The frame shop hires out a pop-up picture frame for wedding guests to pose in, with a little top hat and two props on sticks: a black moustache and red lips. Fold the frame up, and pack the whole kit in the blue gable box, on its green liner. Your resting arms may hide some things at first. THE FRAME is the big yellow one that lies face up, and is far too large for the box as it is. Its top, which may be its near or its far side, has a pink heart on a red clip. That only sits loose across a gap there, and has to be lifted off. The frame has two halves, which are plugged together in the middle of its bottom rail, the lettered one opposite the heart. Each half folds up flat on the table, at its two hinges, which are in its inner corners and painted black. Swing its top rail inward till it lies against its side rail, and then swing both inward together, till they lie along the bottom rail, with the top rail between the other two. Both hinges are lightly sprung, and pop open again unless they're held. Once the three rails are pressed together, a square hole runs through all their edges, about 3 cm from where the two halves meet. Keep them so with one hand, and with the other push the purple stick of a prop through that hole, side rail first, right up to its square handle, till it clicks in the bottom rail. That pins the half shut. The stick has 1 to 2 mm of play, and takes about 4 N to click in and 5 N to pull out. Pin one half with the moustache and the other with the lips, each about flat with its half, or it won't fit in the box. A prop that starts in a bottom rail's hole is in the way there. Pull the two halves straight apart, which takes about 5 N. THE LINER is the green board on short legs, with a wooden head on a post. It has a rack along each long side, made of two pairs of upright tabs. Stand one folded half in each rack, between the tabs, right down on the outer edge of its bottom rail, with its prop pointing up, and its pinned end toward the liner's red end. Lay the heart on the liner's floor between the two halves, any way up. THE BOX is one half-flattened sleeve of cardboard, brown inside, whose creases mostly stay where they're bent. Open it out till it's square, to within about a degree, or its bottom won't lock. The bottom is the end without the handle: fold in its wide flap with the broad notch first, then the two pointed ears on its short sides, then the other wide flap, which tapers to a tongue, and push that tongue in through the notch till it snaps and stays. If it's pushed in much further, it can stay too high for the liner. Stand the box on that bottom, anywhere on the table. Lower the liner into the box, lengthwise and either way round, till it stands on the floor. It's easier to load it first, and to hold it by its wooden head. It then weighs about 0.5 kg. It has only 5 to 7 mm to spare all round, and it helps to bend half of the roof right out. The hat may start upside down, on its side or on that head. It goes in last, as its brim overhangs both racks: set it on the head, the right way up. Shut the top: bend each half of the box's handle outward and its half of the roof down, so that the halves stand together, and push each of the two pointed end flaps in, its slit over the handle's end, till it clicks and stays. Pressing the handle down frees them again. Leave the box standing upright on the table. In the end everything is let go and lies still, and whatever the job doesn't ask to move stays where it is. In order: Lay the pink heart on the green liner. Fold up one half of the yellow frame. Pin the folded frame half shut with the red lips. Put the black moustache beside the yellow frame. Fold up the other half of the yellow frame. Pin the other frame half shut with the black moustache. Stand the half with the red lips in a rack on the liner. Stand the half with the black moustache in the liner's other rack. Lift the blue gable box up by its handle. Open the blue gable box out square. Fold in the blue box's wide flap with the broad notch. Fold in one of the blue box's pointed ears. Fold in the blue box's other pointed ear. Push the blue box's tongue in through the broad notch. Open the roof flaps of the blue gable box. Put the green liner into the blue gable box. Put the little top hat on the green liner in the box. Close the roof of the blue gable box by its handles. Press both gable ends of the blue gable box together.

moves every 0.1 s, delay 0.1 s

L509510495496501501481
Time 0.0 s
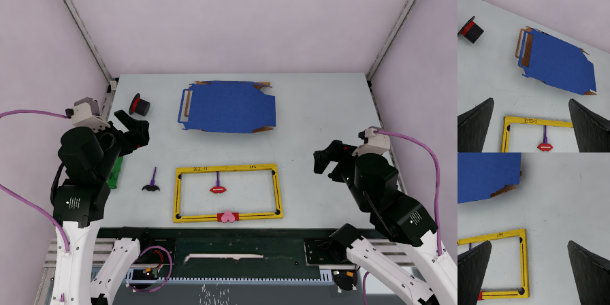C560 R564666344491535593595532498083 L434648357505523597591459505081

L517521490492502503481
L524530485488502504486
L520537483486499505500
L514539483485495505500
L511540484485493506500
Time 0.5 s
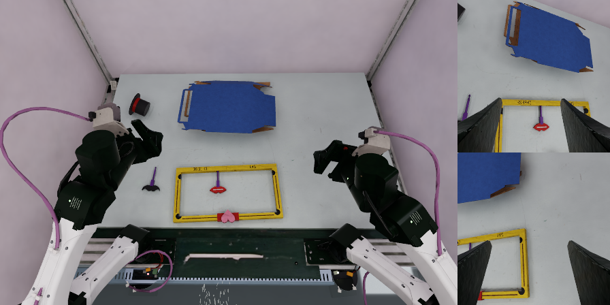C560 R564666344491535593595532498083 L446656352516534593593463498065

L503531490488492505500
L504532490488492506500
L505533489488492506500
L510533487488495506500
L514536485487496506500
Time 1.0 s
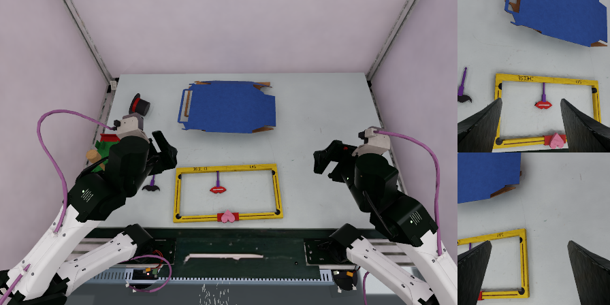C560 R564666344491535593595532498083 L455667347515550585595468502065

L512537486487495507500
L514537485487495507500
L516538483487496507500
L515537483487496507500
L515537483487496506500
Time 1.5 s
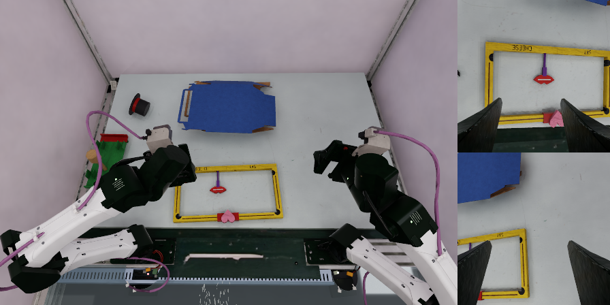C560 R564666344491535593595532498083 L465682341512566574597477505065

L515535484488497506500
L517535483487497506500
L518536482486499506500
L520537480485500506500
L521536479485500505500
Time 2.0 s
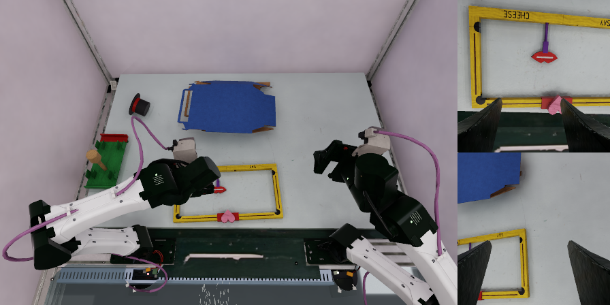C560 R564666344491535593595532498083 L474695335506578562599486507065

L522536479485501505500
L524535479485501504500
L526534480485501503500
L526530481486501502500
L521519486490500501500
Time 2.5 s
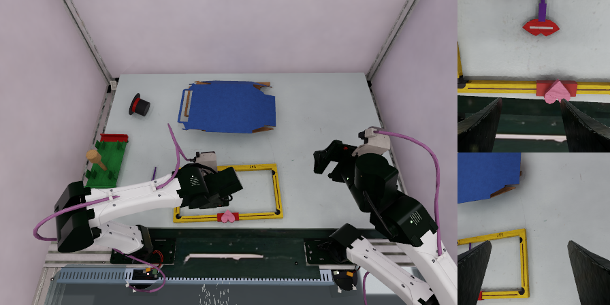C560 R564666344491535593595532498083 L483711328500589546600497506065

L520513489492500500500
L519508491493500499500
L518508492494500499500
L515508492494500500500
L511503494496500499500
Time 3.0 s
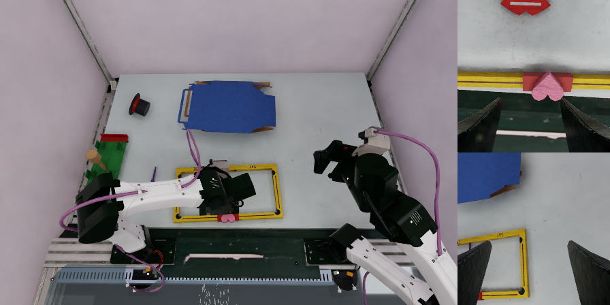C560 R564666344491535593595532498083 L488718324498593537600500505065

L510501496497500499500
L509500497497500499500
L509501497497500500500
L508502496497500501500
L506500497
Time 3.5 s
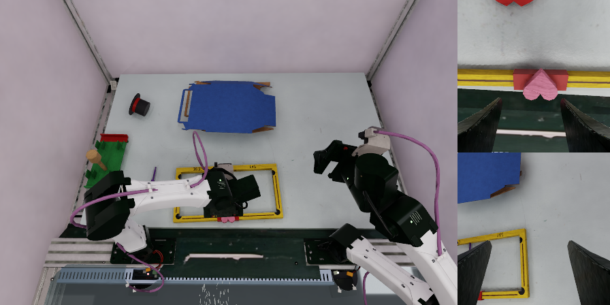C560 R564666344491535593595532498083 L491720322498594533600500504065

L506500497498500500500
L506499498
L505498498
L504497499
L503496500
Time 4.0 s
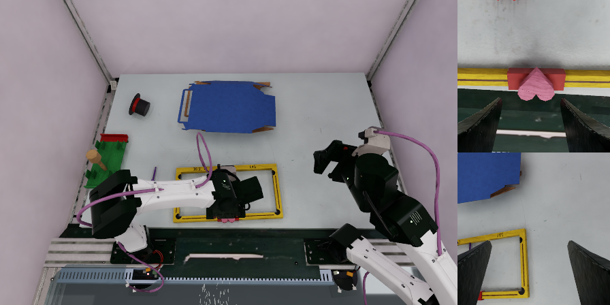C560 R564666344491535593595532498083 L493722321498595532600501504065

L502496500
L502496500
L501496500
L501496500
L501496500
L501496500
L501496500
L501496500
L499497500
L497499499
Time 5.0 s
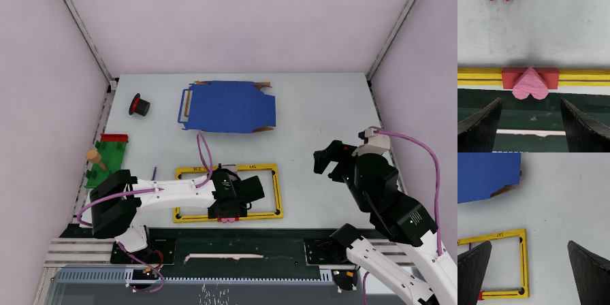C560 R564666344491535593595532498083 L494721322500595532600498504065

L497500499
L496500499
L496500499
L496500499
L497500499
L496500499
L497500499
L497500499
L498500499
L498500499
L498505499
L498509500
L498512500
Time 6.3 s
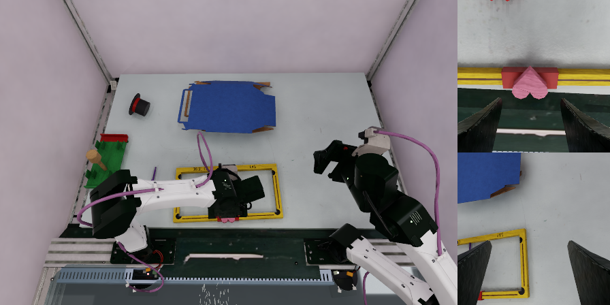C560 R564666344491535593595532498083 L494721322500595532600499504065

L496512499
L496513499
L495514499
L495514499
L495514499
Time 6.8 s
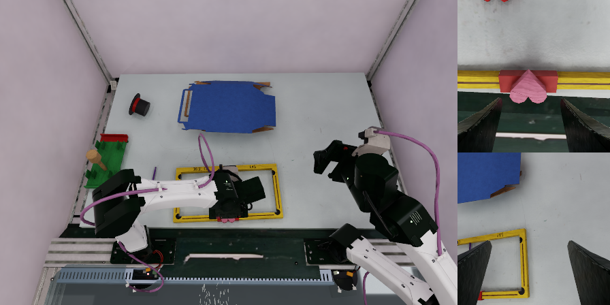C560 R564666344491535593595532498083 L495723322500595532600499504065

L495514499
L495512499
L494511498
L494509498
L494508498
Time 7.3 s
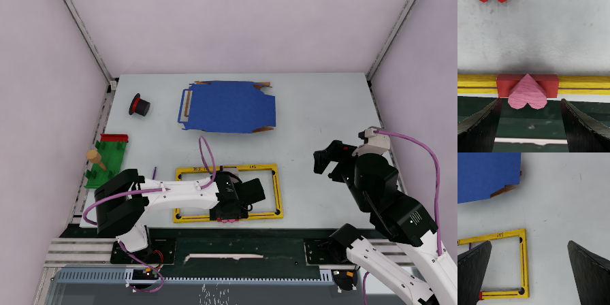C560 R564666344491535593595532498083 L495725322500595532600499504065

L494507499
L494507499
L494507498
L494507498
L494507498
L493506499
L493506499
L493506499
L494506498
L494506498
L494506498
L495505499
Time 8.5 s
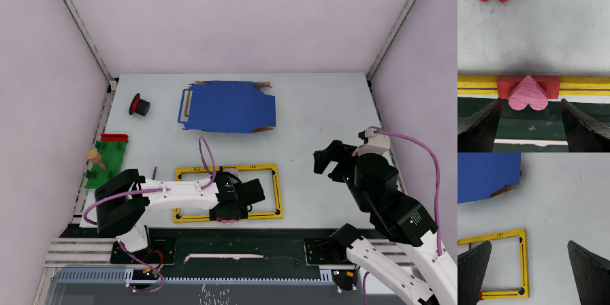C560 R564666344491535593595532498083 L495726322500595532600499504065

L495505499
L496504499
L496504499
L496504498
L496504499
L496504499
L496504499
L496504499
L496504499
L496504499
L496504499
L496504499
L496504499
L496504499
L496504499
L496504499
L497503499
hold
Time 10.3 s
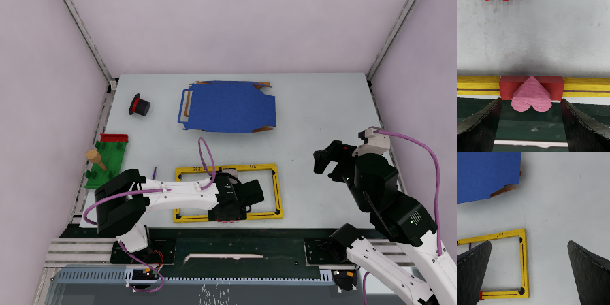C560 R564666344491535593595532498083 L493727321498595532600500504065

hold
L500502500
L500503500
L500503500
L500502500
hold
